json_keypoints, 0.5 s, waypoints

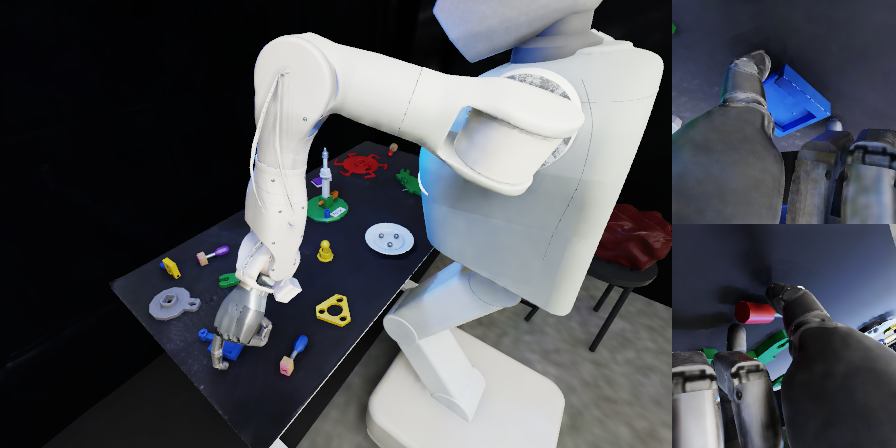R 247 -384 13, 2 37 -93, -100 4 0, 33, tips -48 -73 202, -46 -116 202, -26 -75 100, -5 -78 93, 13 -85 83. L 304 509 14, 0 0 -100, -39 92 0, 76, tips -53 54 199, -55 143 199, -25 77 99, -4 79 94, 15 84 84. Camera -80 660 622, 51 -60 -62, -77 -64 0
{"right": {"points": [245.0, -428.8, 124.5, 274.0, -385.5, 13.2, 220.6, -383.3, 13.0], "thumb": [-48.4, -72.6, 201.6], "index": [-46.0, -115.7, 201.5], "middle": [-25.6, -75.5, 100.1], "ring": [-4.6, -77.8, 93.4], "little": [13.4, -84.6, 83.3]}, "left": {"points": [303.5, 509.3, 134.1, 285.0, 553.7, 14.1, 322.4, 464.9, 14.1], "thumb": [-53.5, 54.4, 199.0], "index": [-54.6, 143.2, 199.5], "middle": [-24.6, 76.7, 99.3], "ring": [-4.4, 78.7, 94.3], "little": [14.9, 84.1, 84.1]}}

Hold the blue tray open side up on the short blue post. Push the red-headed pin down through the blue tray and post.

{"right": {"points": [244.5, -428.1, 122.6, 269.5, -384.6, 11.3, 224.0, -382.7, 11.1], "thumb": [-46.6, -76.3, 200.5], "index": [-44.8, -112.5, 200.7]}, "left": {"points": [303.4, 509.0, 132.2, 286.4, 550.0, 12.1, 321.1, 467.7, 12.3], "thumb": [-52.2, 57.5, 199.1], "index": [-53.7, 141.1, 199.7]}}
